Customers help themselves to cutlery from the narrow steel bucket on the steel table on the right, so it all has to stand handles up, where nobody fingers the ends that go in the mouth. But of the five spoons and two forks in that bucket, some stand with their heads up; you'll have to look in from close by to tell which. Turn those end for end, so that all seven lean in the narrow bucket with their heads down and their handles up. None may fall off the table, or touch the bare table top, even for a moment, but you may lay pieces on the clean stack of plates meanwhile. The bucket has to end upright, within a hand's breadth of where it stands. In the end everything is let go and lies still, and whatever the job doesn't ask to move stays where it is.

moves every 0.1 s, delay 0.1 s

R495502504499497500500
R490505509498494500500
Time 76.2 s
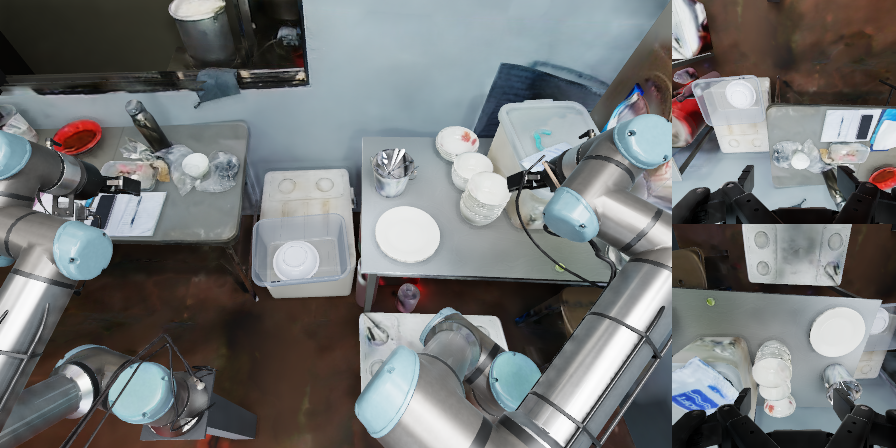C557 R605657382499589545400499499087 L373655379497588548400497498088

R476512522496486499500
R464518535495479499500
R448526550492470498500
R436532561491463497500
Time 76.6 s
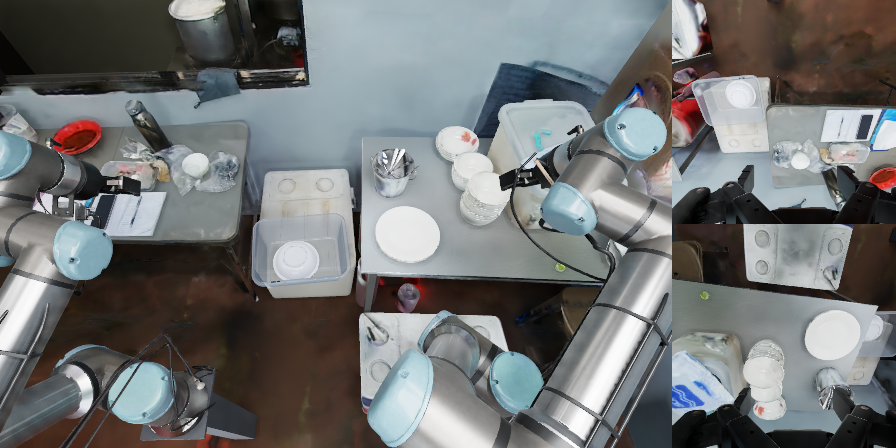C557 R599660387493591541401499487087 L373655379497588548400497498088

R427537569489457495500
R422540573489454494500
R419542576489453493500
R417543577490452492500
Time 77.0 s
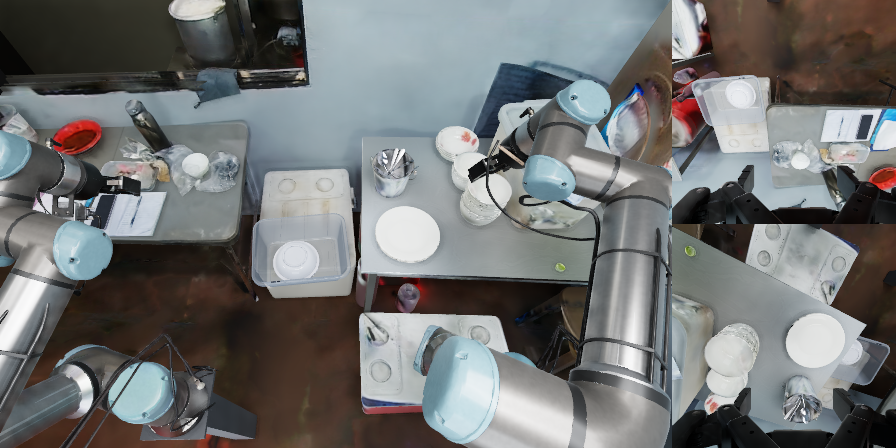C557 R585668402485594531409499458087 L373655379497588548400497498088

R417543577491452491500
R416543577492452490500
R417544578493452489500
R417544578493452489500
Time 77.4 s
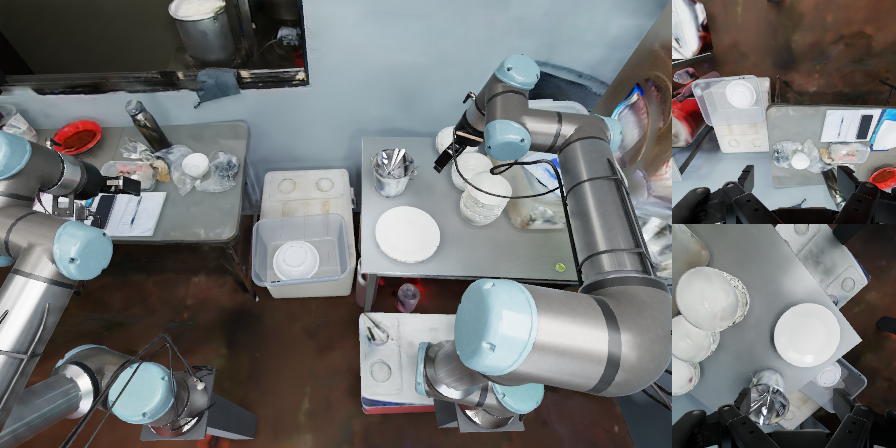C557 R566677422482597516433500426087 L373655379497588548400497498088

R418547577494452488500
R419550575495452488500
R424560571497453488500
R428569567498455488500
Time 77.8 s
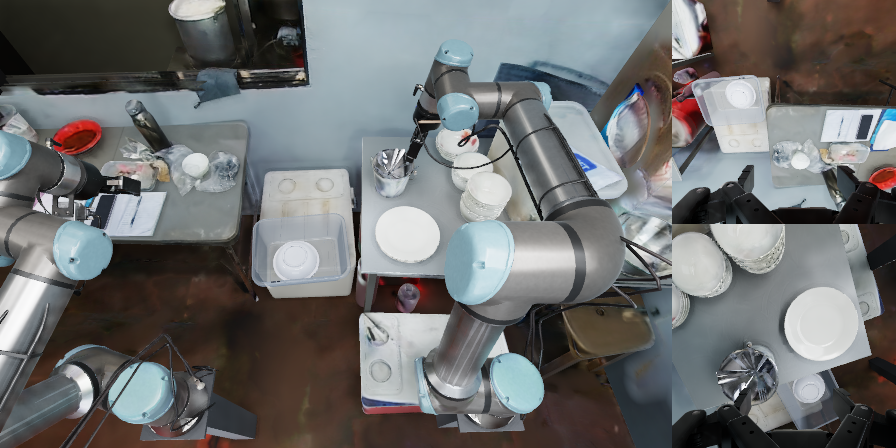C557 R548688441488599504467500405087 L373655379497588548400497498088

R439574557499460489500
R449577548500466490500
R462565535500474493500
R472553526500481495500
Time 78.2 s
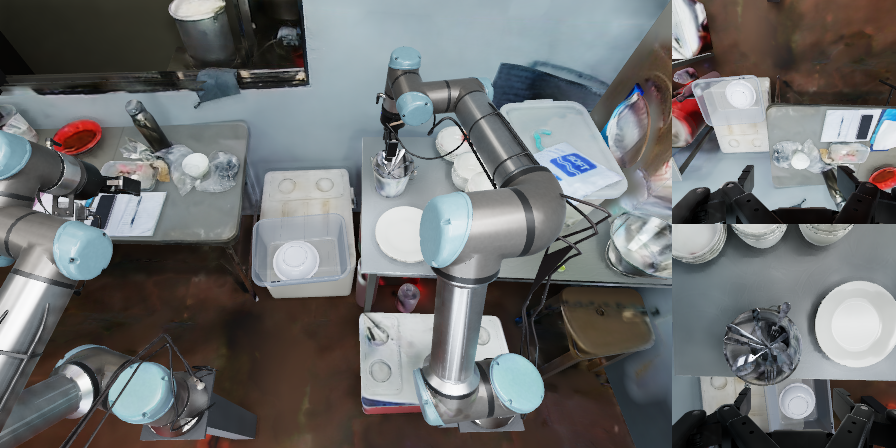C557 R534705456496600500501500400087 L373655379497588548400497498088

R482535516500488497500
R489521510500493498500
R494511505500496499500
R497506503
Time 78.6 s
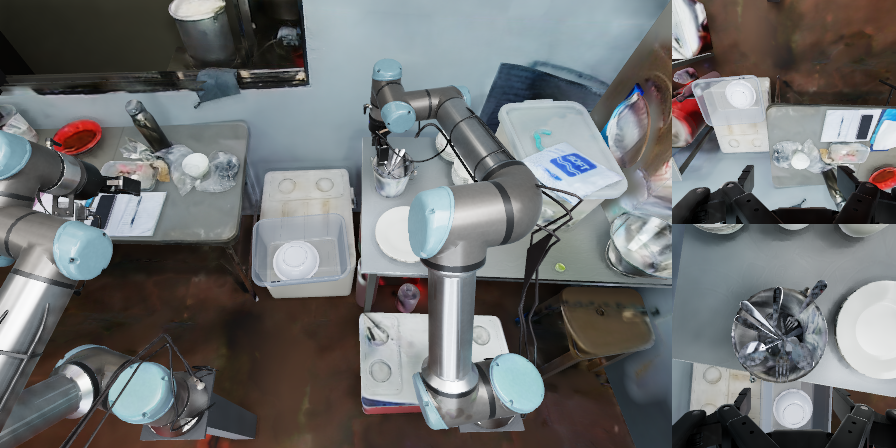C557 R529715461499600500513500401087 L373655379497588548400497498088

R498503502
R499502501
hold
hold
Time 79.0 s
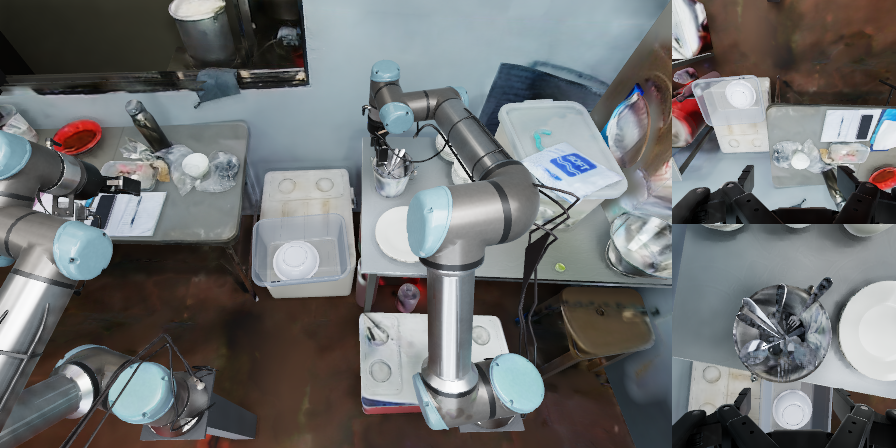C557 R528716461500600499515500401087 L373655379497588548400497498088

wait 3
R502499500500505499500
R504499499499509499500
R508499499498523497492
R512499498496536496492
R517500498493552496483
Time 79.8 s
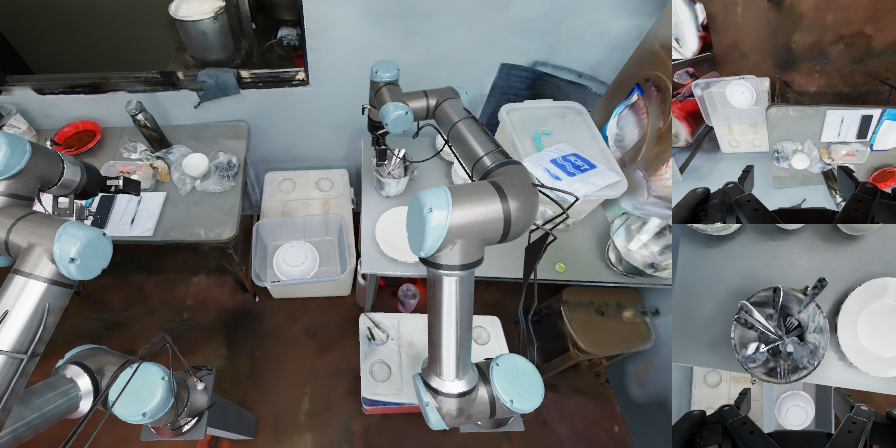C557 R529716461501600499507499400087 L373655379497588548400497498088

R521499498491564495483
R524499498489573496480
R525499497488578497482
R525499497488580499480
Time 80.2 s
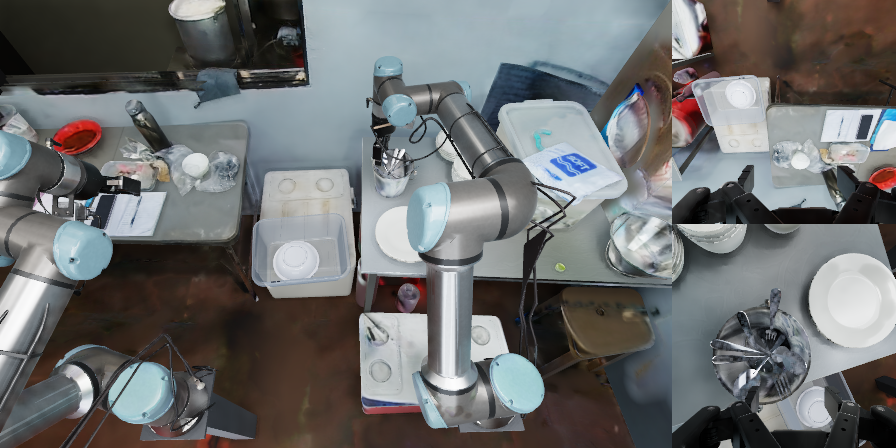C557 R533715461502600492459493409072 L373655379497588548400497498088

R525499497487582501482
R525499497488582503480
R525498498488583505483
R525498498489583507480
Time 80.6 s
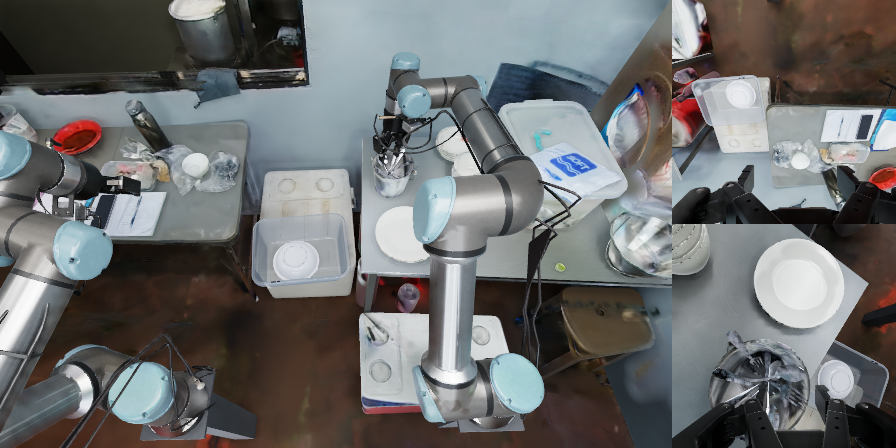C557 R539716460492598484412485456054 L373655379497588548400497498088

R525496498490583508482
R525496499492583510481
R525496499494583511482
R523497499496578512483
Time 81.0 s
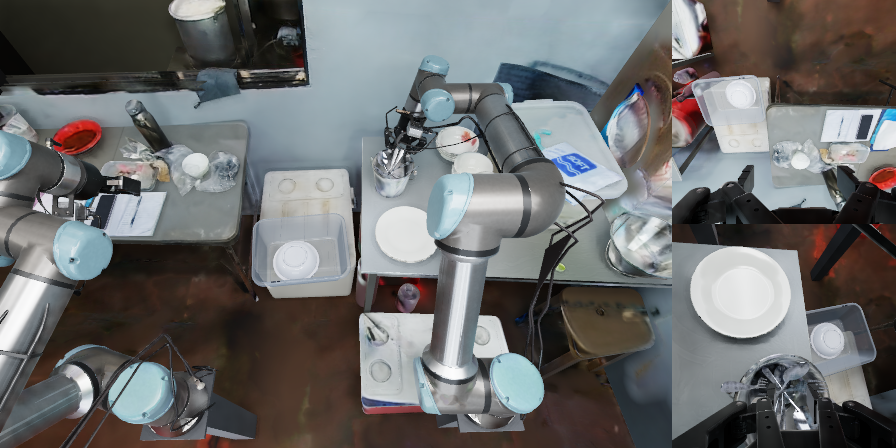C557 R545715459475596488405478524036 L373655379497588548400497498088

R521497499498573511485
R517497499499558509489
R514497499499545508492
R509497499500529505500
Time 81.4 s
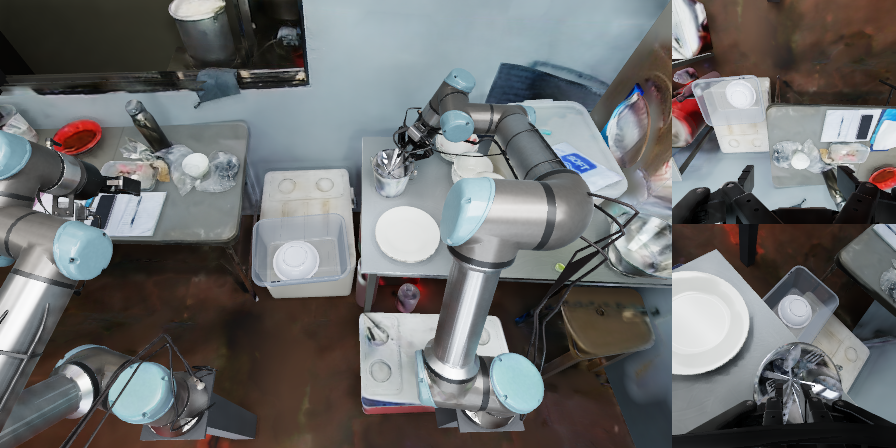C557 R550715459464593505438472573021 L373655379497588548400497498088

R506498499500517503500
R503498500500509502500
R502499500500504501500
hold
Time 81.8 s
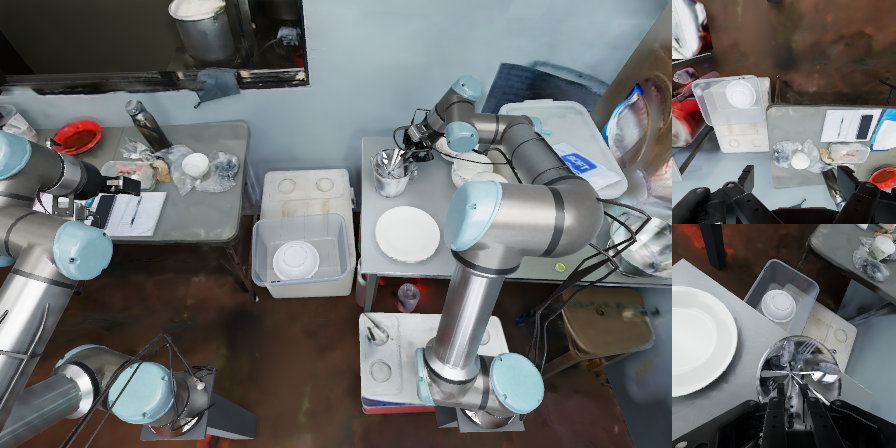C557 R551715459463592512453471583018 L373655379497588548400497498088

hold
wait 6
R497505500500498499500
R494509501500497498500
R488521504499494496500
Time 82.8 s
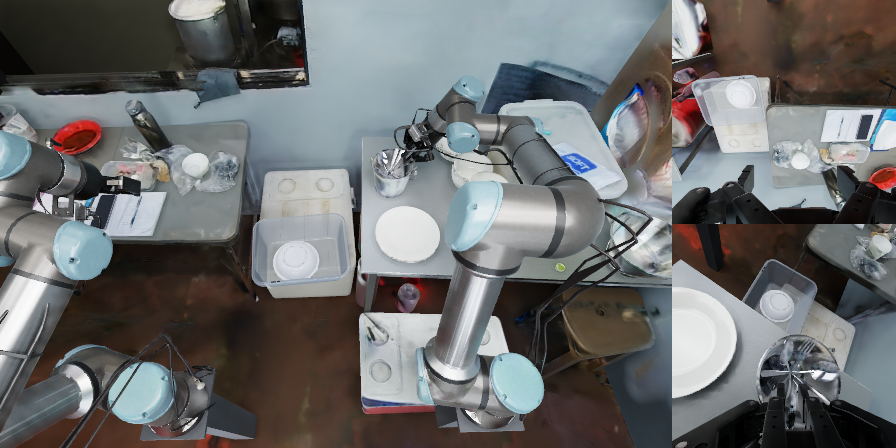C557 R551714459463592512454470584018 L373655379497588548400497498088

R482532506499491494500
R480539507499492494500
R479543507499493495500
R481544506500495497500
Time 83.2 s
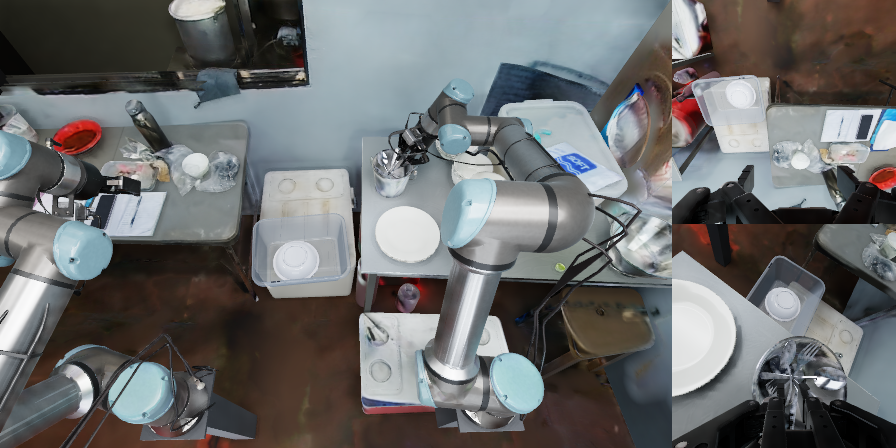C557 R548721460466593509448473581018 L373655379497588548400497498088

R482545505500497498500
R485540504
R487536502
R491526501
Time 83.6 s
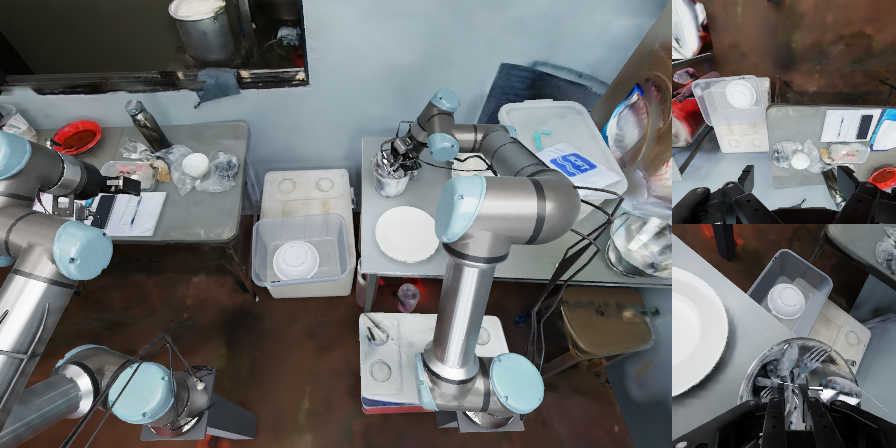C557 R544730462467594508445474580018 L373655379497588548400497498088

R494517501
R496510500
R498506500
R499504500
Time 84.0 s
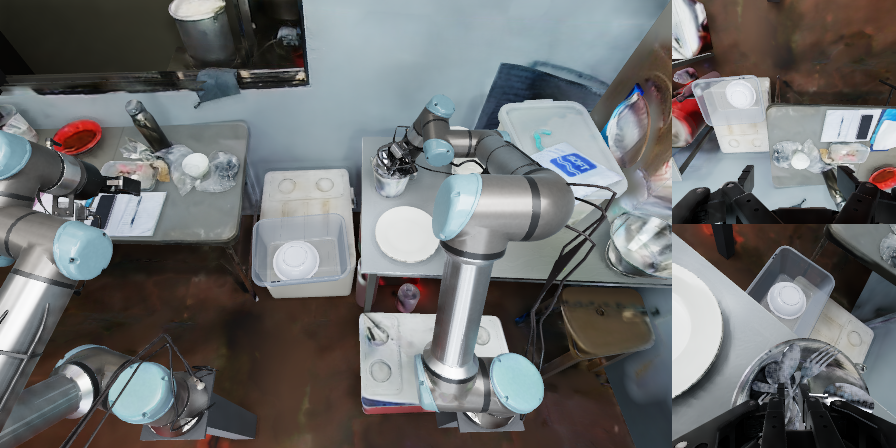C557 R542735462467594508445474579018 L373655379497588548400497498088

R499504500
R499503500
R499502500
hold
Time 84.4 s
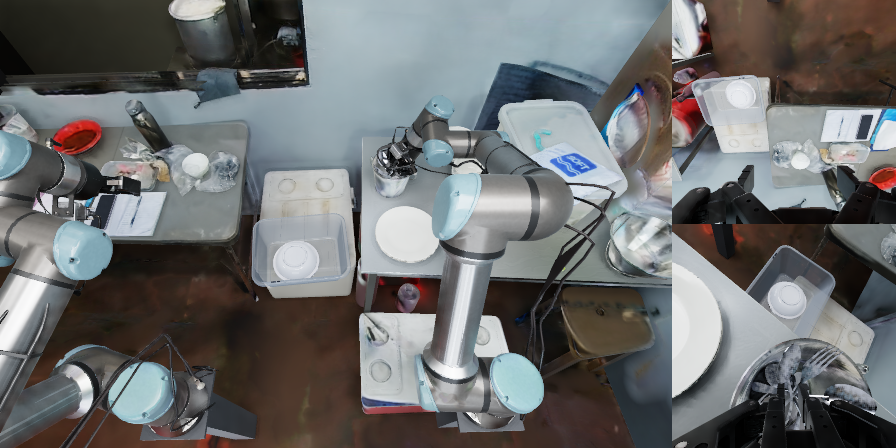C557 R542736462467594508445474580018 L373655379497588548400497498088

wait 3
R500500500
R500501500
R499502500
R499503500
R499503500
R499504500
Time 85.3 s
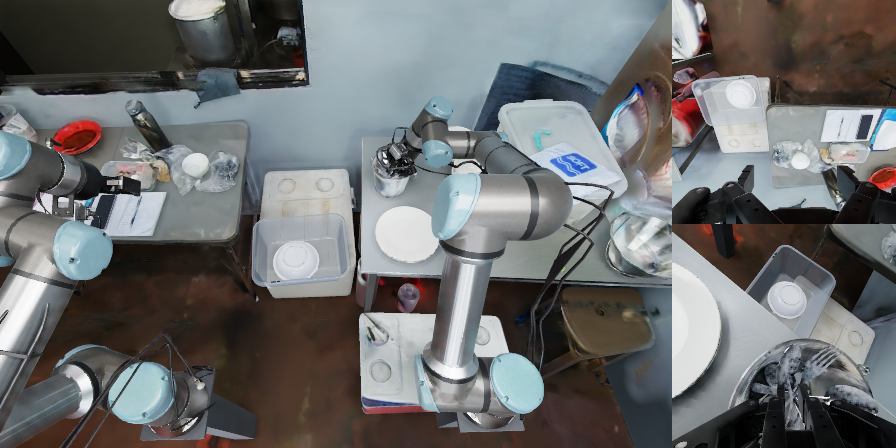C557 R542736462467594508445474579018 L373655379497588548400497498088

R499504500
R499504500
R499504500
R499504500
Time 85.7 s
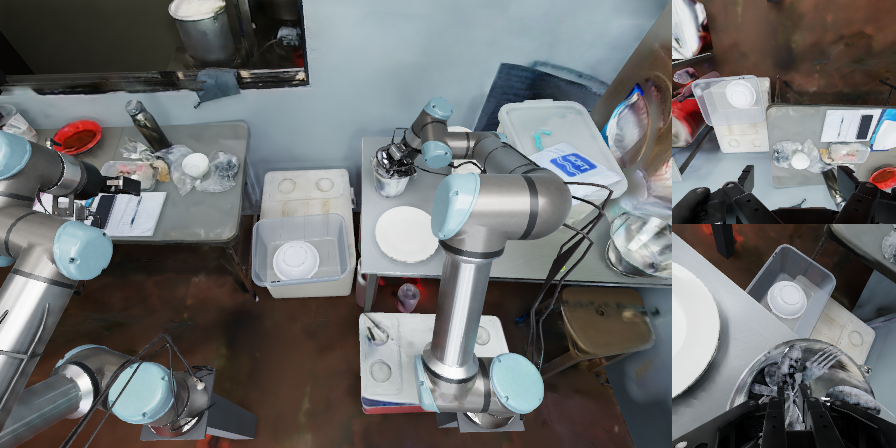C557 R542737463467594508445474579018 L373655379497588548400497498088

R499504500
R499504500
R498505499
R498505499
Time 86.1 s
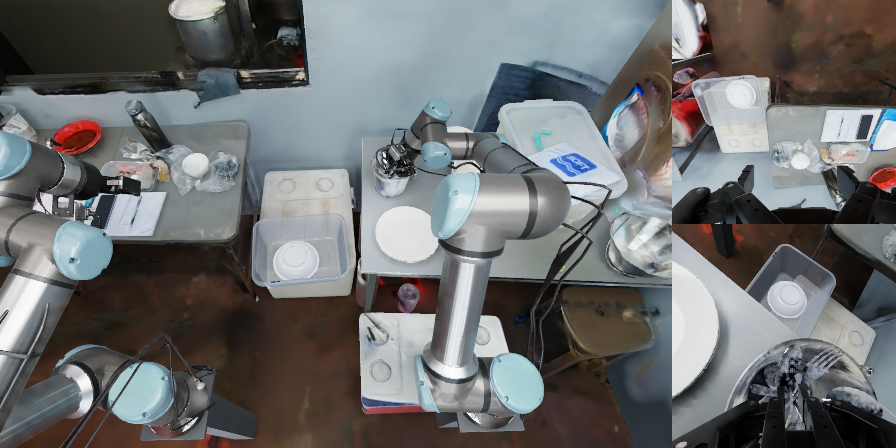C557 R541738463467594508445474579018 L373655379497588548400497498088

R499504499
R499503500
R500502500
hold
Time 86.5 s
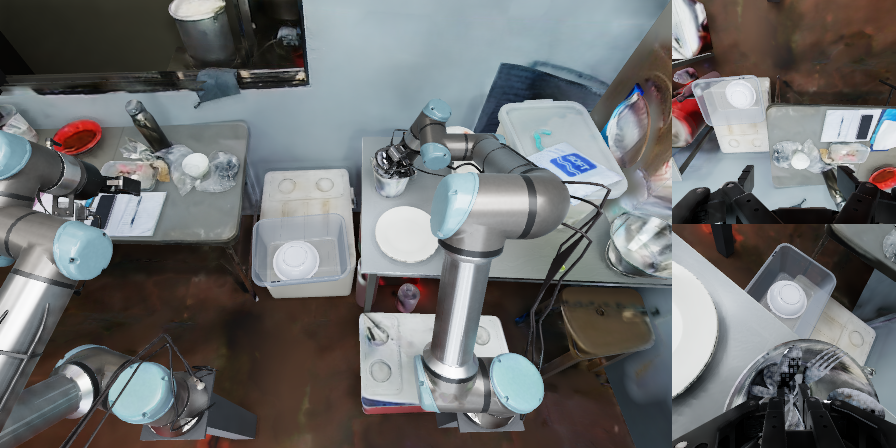C557 R541738463467594508445474579018 L373655379497588548400497498088

hold
R500500500
hold
R500499500
R500498500
R500497501
R500497501
R500497501500500500482
R500498501500500500482
R500498501500500500482
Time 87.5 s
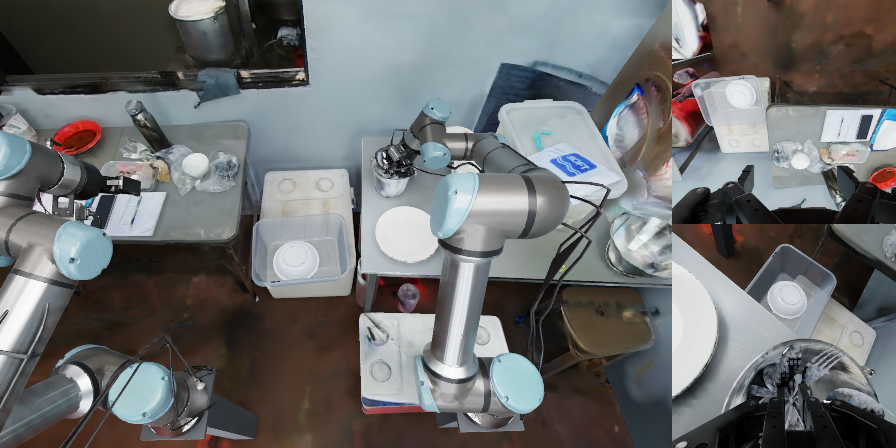C557 R541738463467594508445474580018 L373655379497588548400497498088

hold
R500499501501500500493
R500499500500500500495
R500500500500500500495
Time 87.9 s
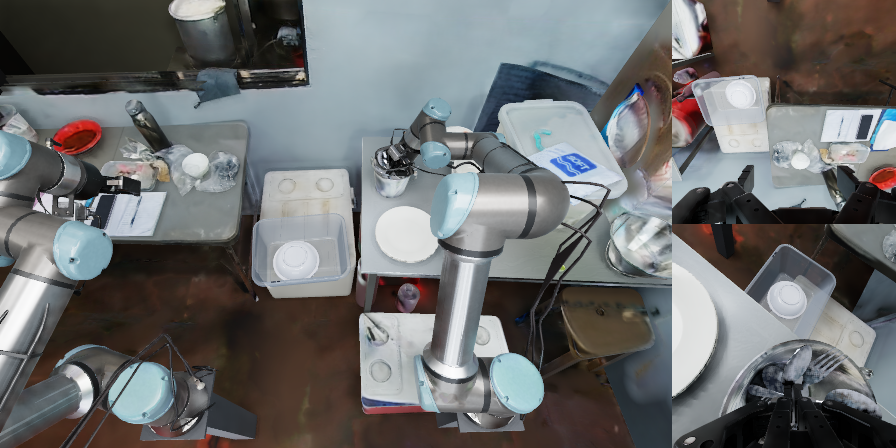C557 R541738463467594508445474580005 L373655379497588548400497498088

R500500500500500500495
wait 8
R499494499
R498488497
R493478492
R489469487
R485464483
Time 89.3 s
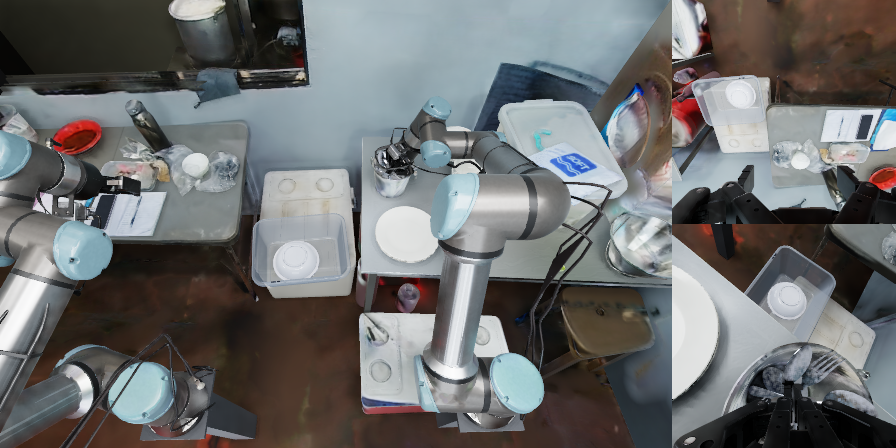C557 R540736462467594508445475580005 L373655379497588548400497498088

R483461481
R483459480
R484457480
R487449483
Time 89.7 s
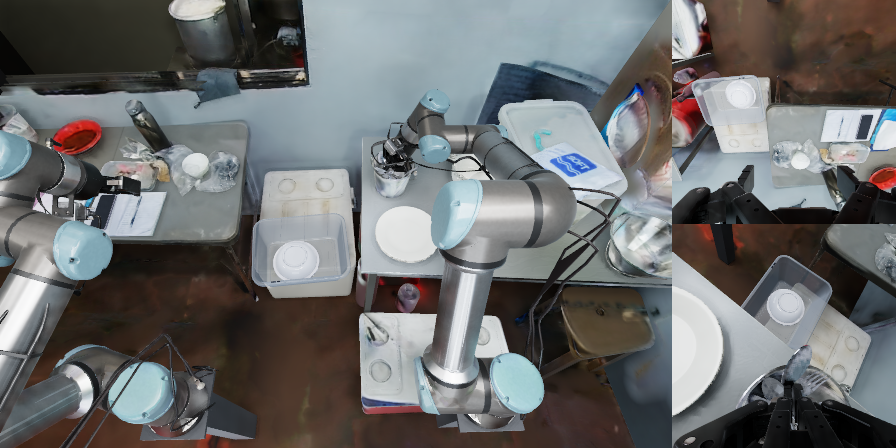C557 R537727458467594508445474580005 L373655379497588548400497498088

R489441486
R493432491
R496426495
R498436497
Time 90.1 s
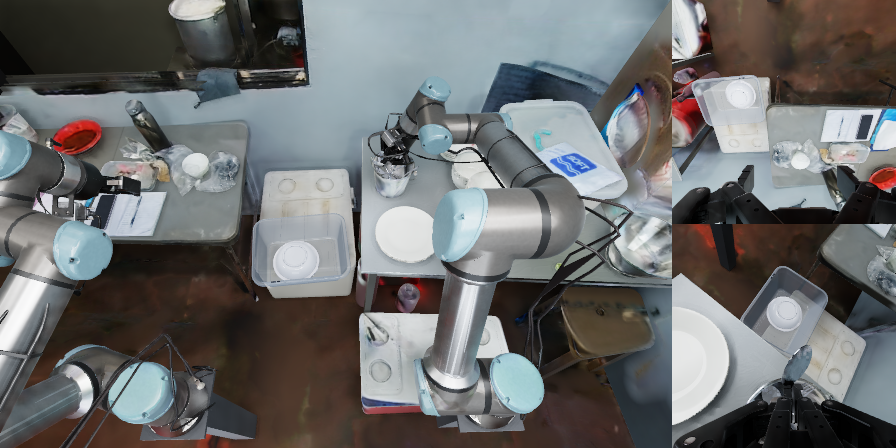C557 R534714455467594508445475580005 L373655379497588548400497498088

R499446498
R499464499
R499477499
R500487500
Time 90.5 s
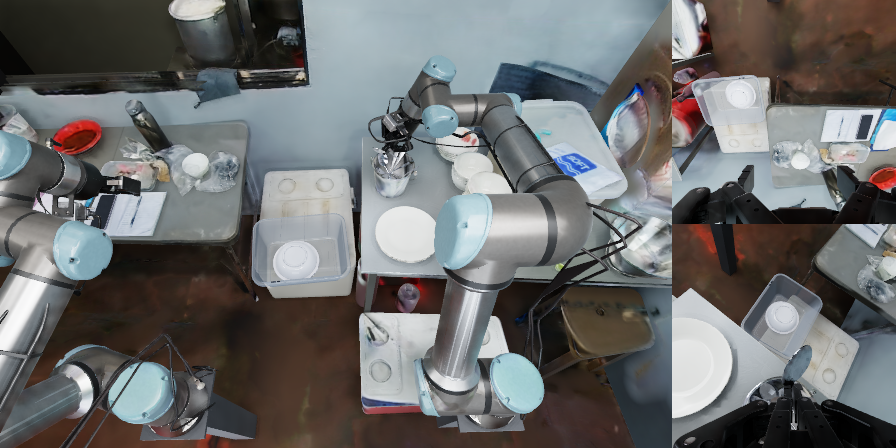C557 R533701454467594508445475580005 L373655379497588548400497498088

R500493500
R500496500
R500498500
hold
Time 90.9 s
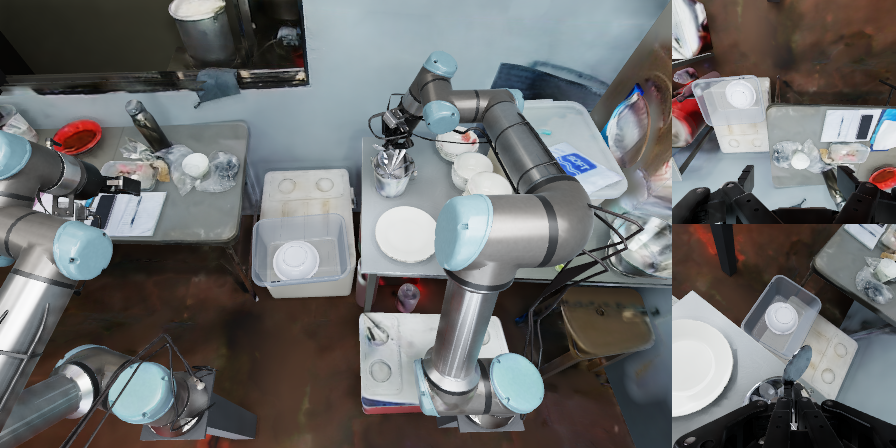C557 R533698454467594508445475580005 L373655379497588548400497498088

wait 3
R501502498501505499495
R502503495502509497495
R506507487505523493495
R509510480507535489495
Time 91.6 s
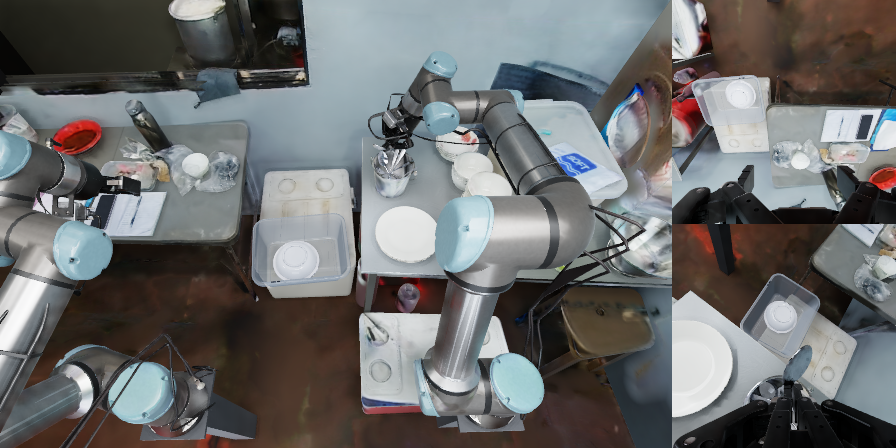C557 R534698454469595510449474582005 L373655379497588548400498498088

R514513472507549484495
R517515465508560480495
R519517460505568477495
R521517457503572475495
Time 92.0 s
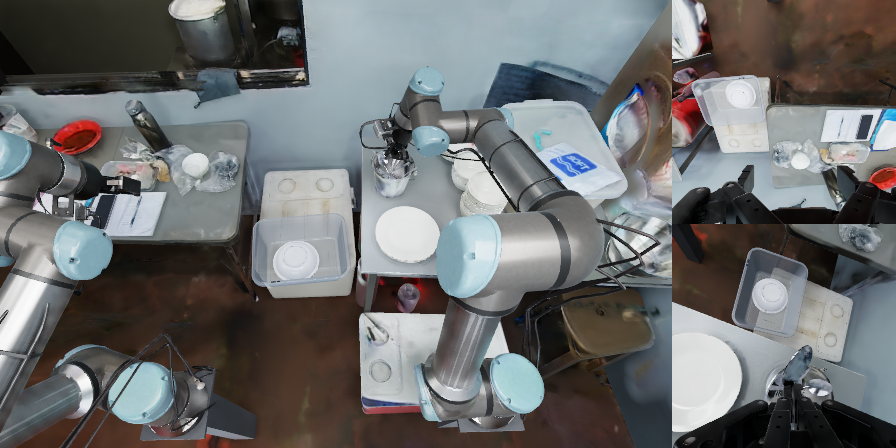C557 R537702447491597523482476595005 L373655379497588548400498498088

R521517455500574473495
R522517454496575473495
R521518452491575474495
R521519452488576475495
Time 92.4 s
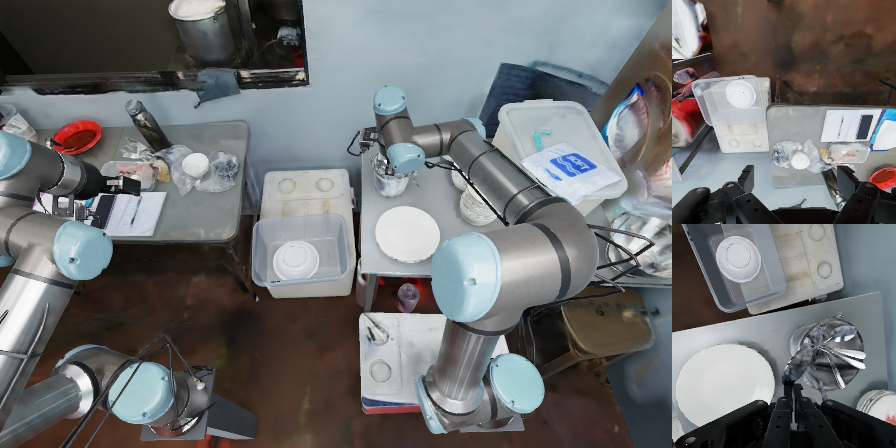C557 R541705437521596518530477593005 L373655379497588548400498498088

R521524449484577478495
R521528446482579480495
R521536442480580484495
R521542440479581487495
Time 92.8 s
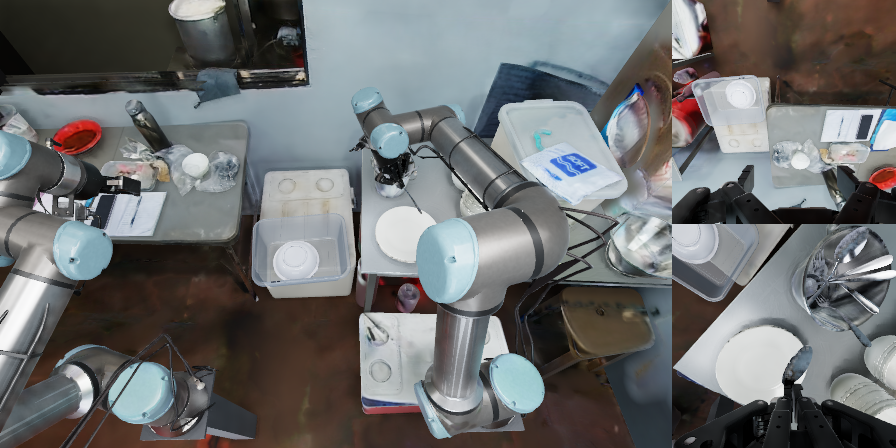C557 R545711425538591486576478561004 L373655379497588548400498498088

R521549438479581492495
R520553437479581495495
R519560438480580499495
R518566439480579502495
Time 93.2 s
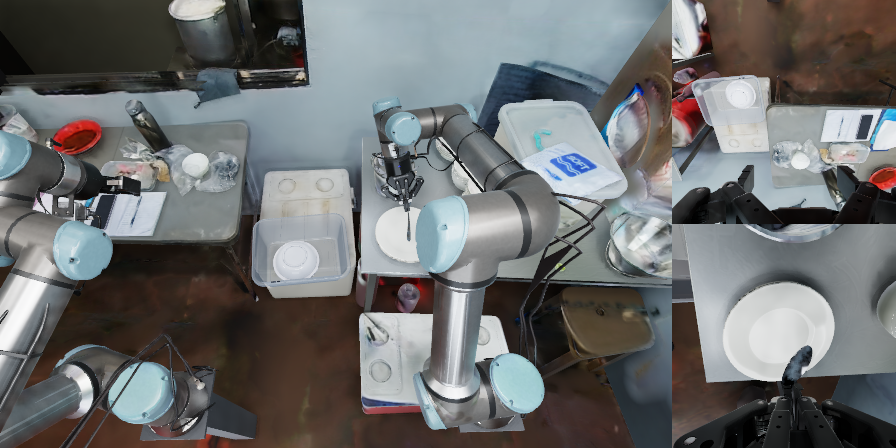C557 R550722410521584449597478504004 L373655379497588548400498498088

R514568453485561503495
R509568467490544503495
R505557480494526502495
R502547489497514501495
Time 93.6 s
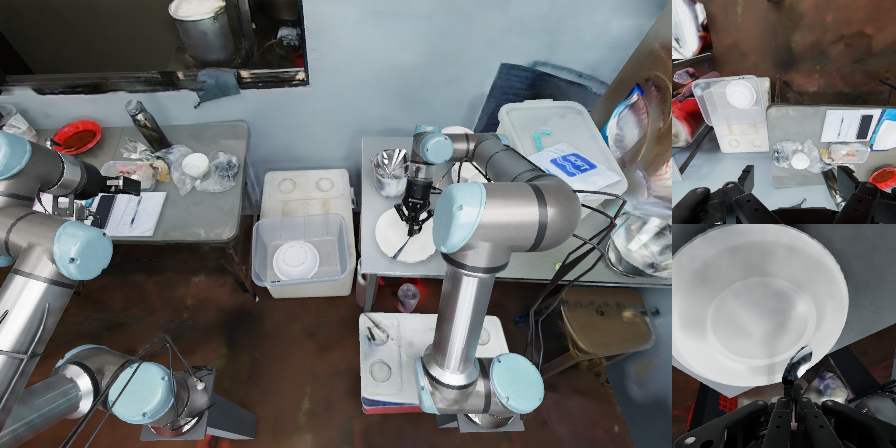C557 R553738398487576436587477456004 L373655379497588548400498498088

R501536494498507501495
R501528497499503501495
R500519498499502500519
R500513499499501500519
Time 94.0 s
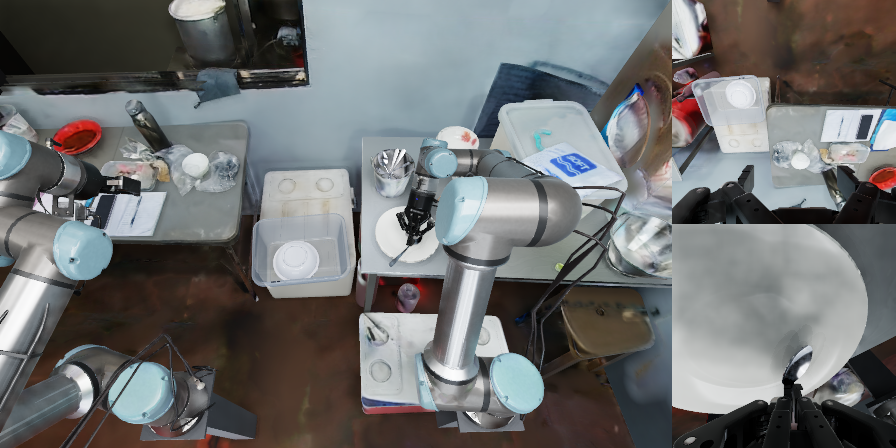C557 R553748397481575436583477449004 L373655379497588548400498498088

R500508499499501500519
R500505499499500500519
R500504499499500500510
R500503499
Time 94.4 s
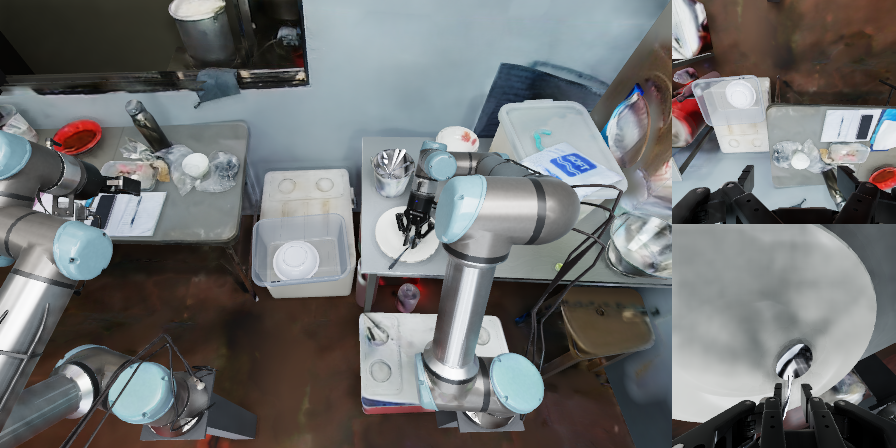C557 R553749396481575436583477449024 L373655379497588548400498498088

R500502499
hold
hold
hold
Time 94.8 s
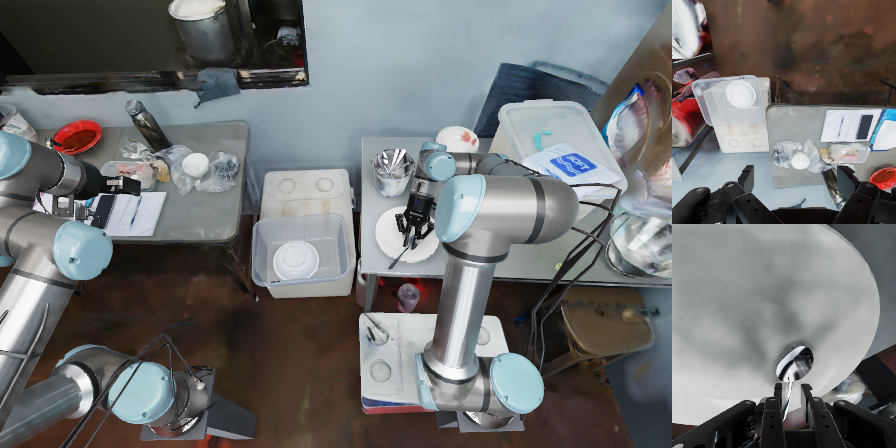C557 R553750396481574436583477449023 L373655379497588548400498498088

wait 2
R501492502
R501485505
R502466514502495499500
R502448523504489498500
R499437536510471495500
R495432546515455493500
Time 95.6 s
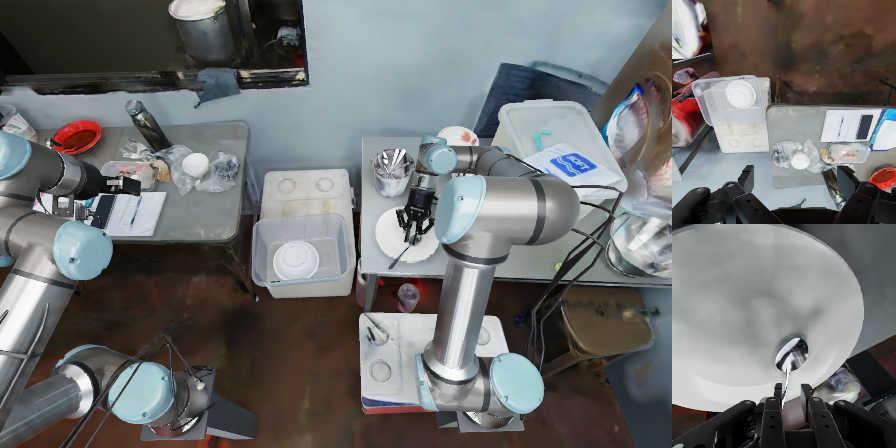C557 R554744399484575436584476452023 L373655379497588548400498498088

R491431555520442492500
R488432561524433493500
R486437565526429497500
R485441568528427500500
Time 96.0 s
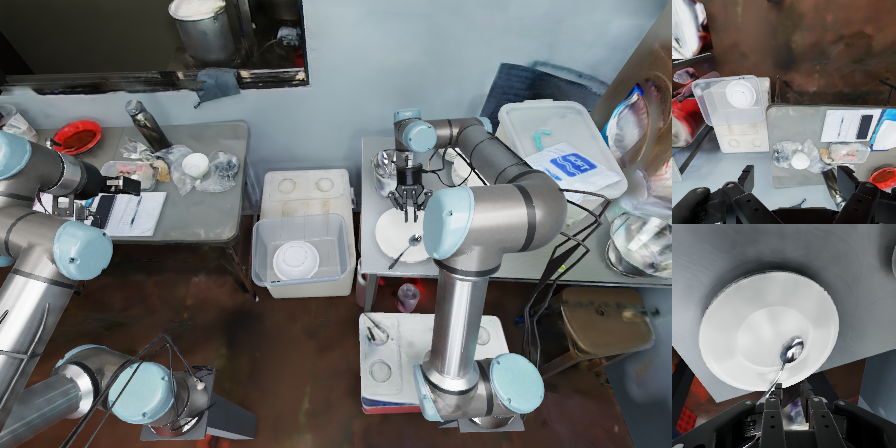C557 R553729411515584447596475488023 L373655379497588548400498498088

R484452570527427506500
R483460571526427510500
R483473571523427515500
R482482571520427519500
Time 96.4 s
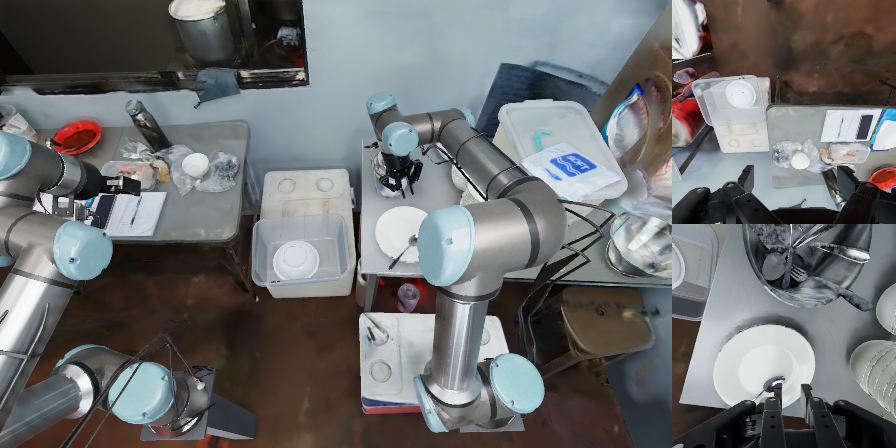C557 R550717428533593483588476540023 L373655379497588548400498498088

R482489571516426522495
R483493571513426525495
R484496567509430525494
R485497563506434524490
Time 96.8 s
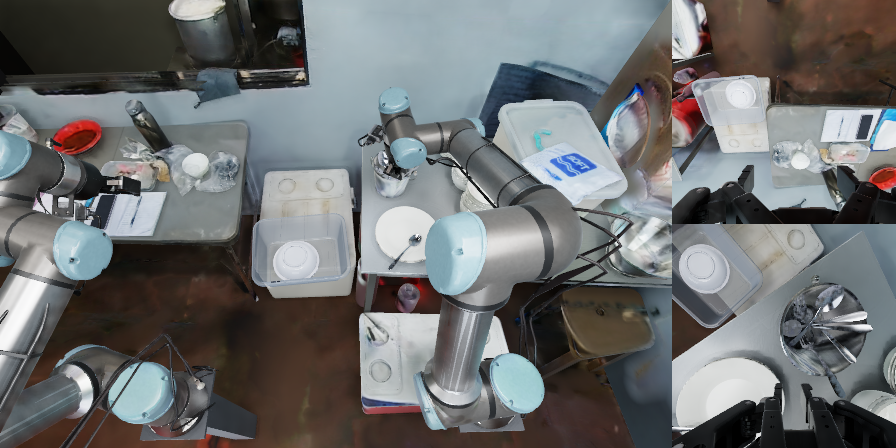C557 R546715447512598515548481585020 L373655379497588548400498498088

R488498550503447520500
R491498540502459515500
R494498526501473510500
R497498516501484506500
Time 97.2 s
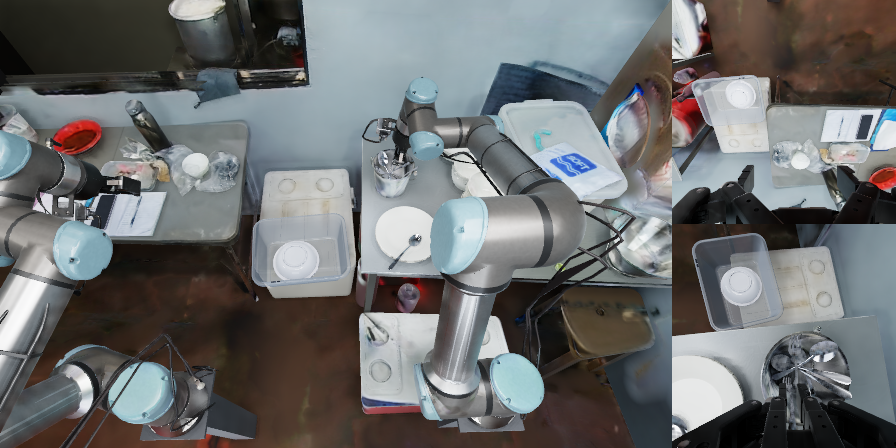C557 R544714457491598518514483598014 L373655379497588548400498498088

R498499508500491503500
R499499504500496502500
R500499502
hold
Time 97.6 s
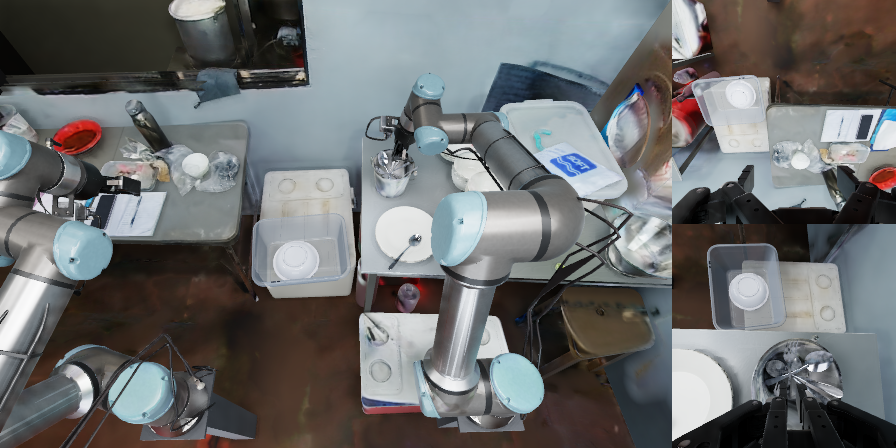C557 R543714460486597517505483598013 L373655379497588548400498498088

hold
hold
hold
hold
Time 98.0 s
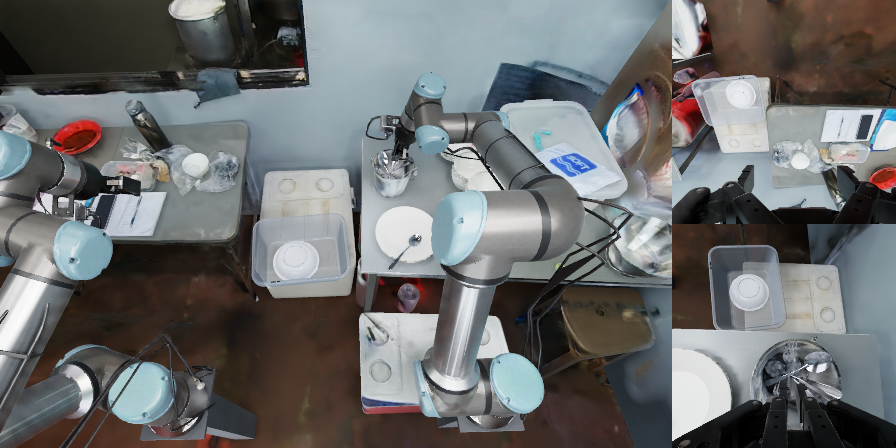C557 R543714460485597517504483598013 L373655379497588548400498498088

hold
R499508501501502500500
R499516502503503501500
R497531504504505503500
R495544506505506504500
R493551508504505504500
R492555510503504503500
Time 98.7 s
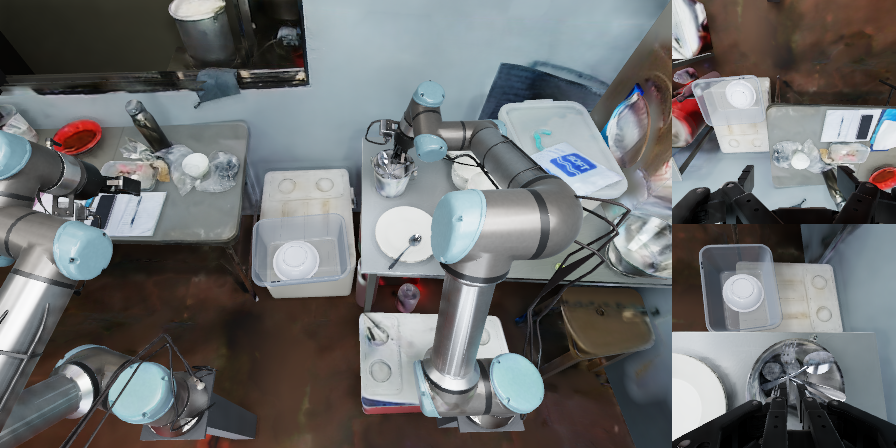C557 R543720461484597521508480598013 L373655379497588548400498498088

R492549509502503502500
R492541508
R493533506
R494526504
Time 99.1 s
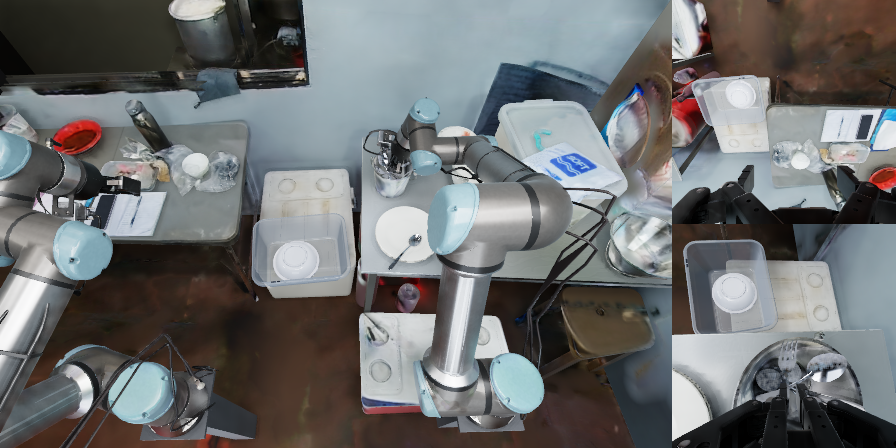C557 R541732464483596523511478597013 L373655379497588548400498498088

R495521503
R496517502
R497513502500499500486
R497510501500499500486
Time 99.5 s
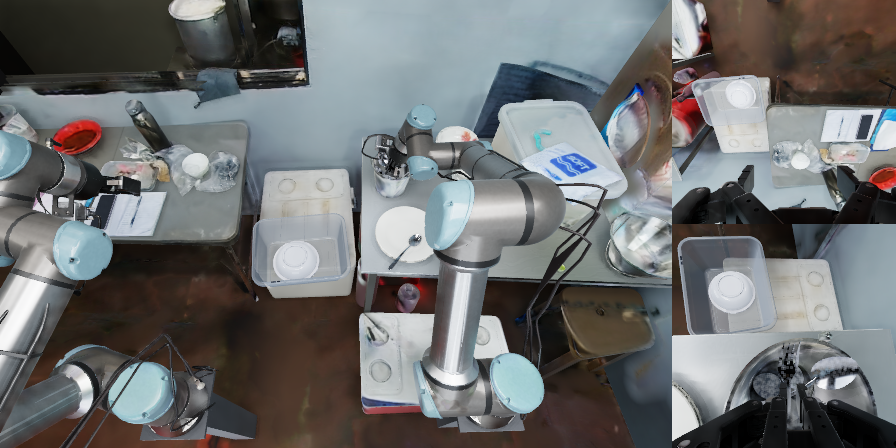C557 R540737465483596524512478597013 L373655379497588548400498498088

R498506500500499500486
R498504500
R498502499
R498502499
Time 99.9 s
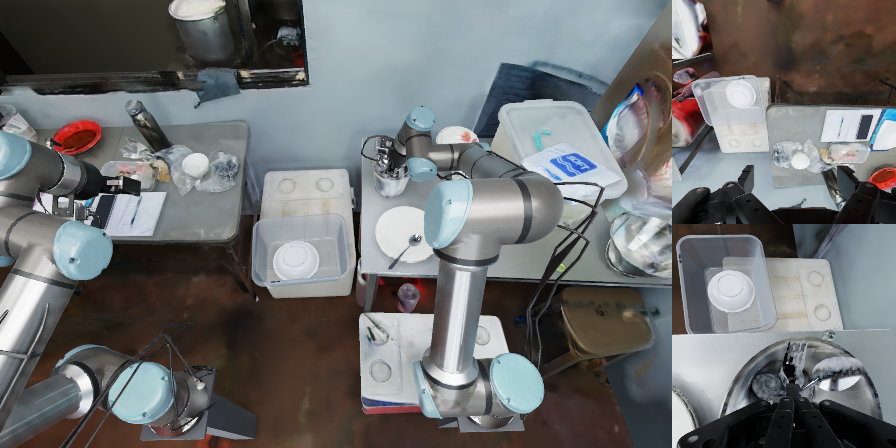C557 R540738466483596524511478597000 L373655379497588548400498498088

R498502499
R498502499
R498502499
R499502499
R499500499500500500515
R500499499500500500515
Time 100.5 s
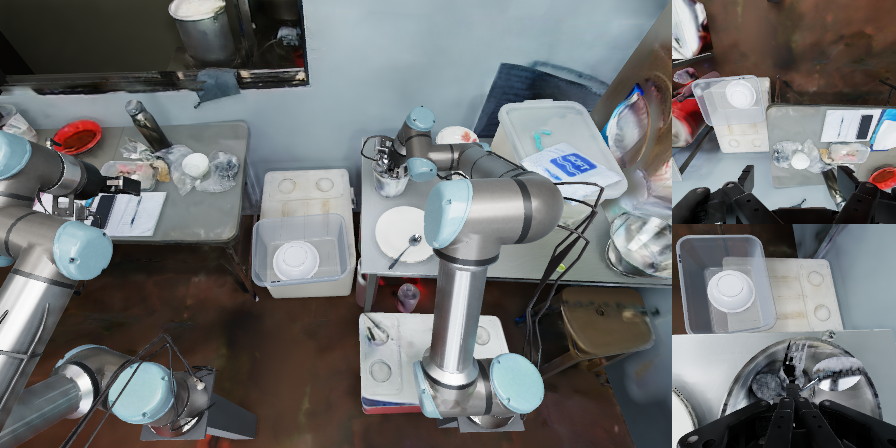C557 R540738466483596524511478597000 L373655379497588548400498498088

R499499499500500500515
R498499499500500500515
R497500500
R496501500
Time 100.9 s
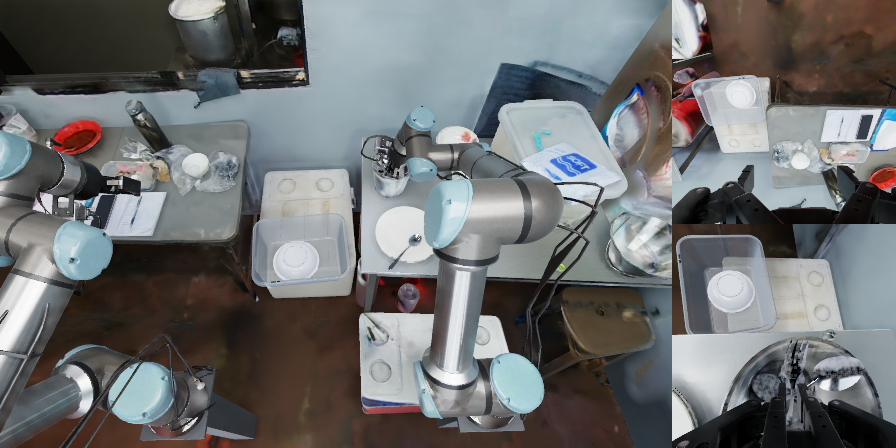C557 R540738466483596524512478597015 L373655379497588548400498498088

R496503500
R497504501
R498504501
R498503501
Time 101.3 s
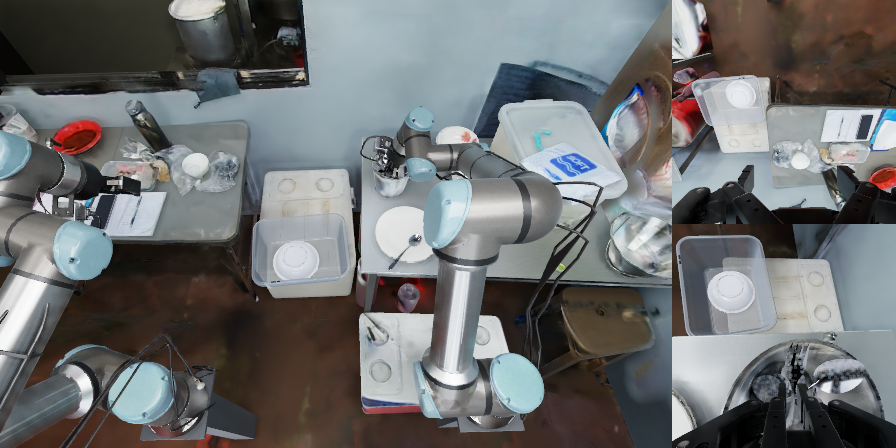C557 R539739466483596524512478597015 L373655379497588548400498498088

R499503500
R499502499
R499502499
R499502499
R499502499
R499502499
R499503499499500499492
R499504499499500499492
R499503499499500499485
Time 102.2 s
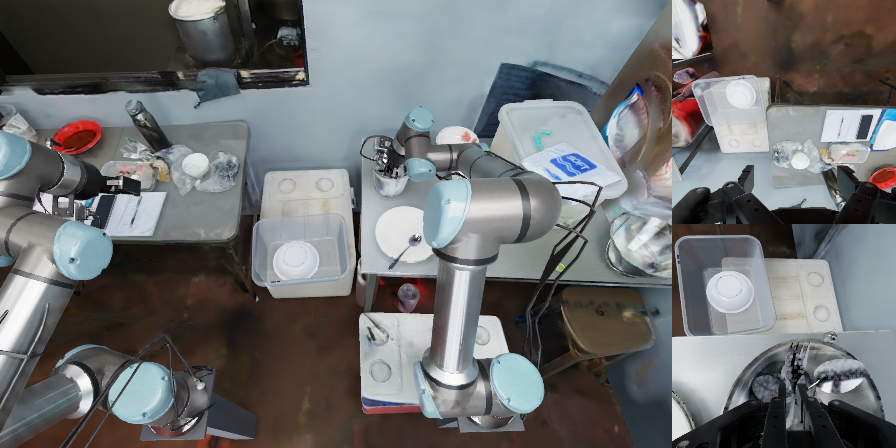C557 R539739466483595524512478597015 L373655379497588548400498498088

R499503499499500500485
R499502499500500500491
R499501500500500500493
R499501500500500500493
